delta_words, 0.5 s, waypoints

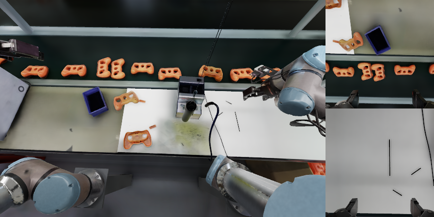R 417 619 318, -3 99 13, -100 -3 2, 88. L -409 330 315, 0 88 48, -100 0 2, 87. Camera 757, -2 92 40, 100 2 0

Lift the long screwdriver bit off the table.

R left 31 down 95 near 27 tipnear 7 ccw 2 tipright 2
